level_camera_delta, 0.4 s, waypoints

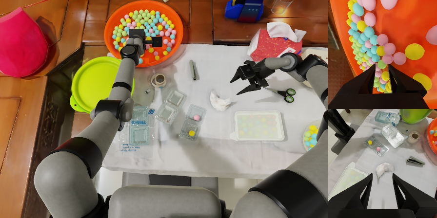R 236 761 307, -62 74 -26, -38 0 93, 49. L -146 881 599, 3 77 64, -3 64 -77, 32. Camera 907, -4 96 28, 100 4 0

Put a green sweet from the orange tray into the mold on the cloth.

R500500500500500500501 L501501500499500500501
